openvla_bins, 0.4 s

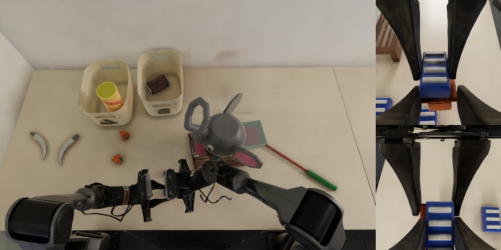R -45 217 802, -55 43 71, -14 -89 42, 25. L -74 230 810, 84 10 54, 15 90 -40, 33. Camera 915, -1 -42 -91

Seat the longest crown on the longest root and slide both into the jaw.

126 131 133 128 128 128 48 128 128 128 128 128 128 70
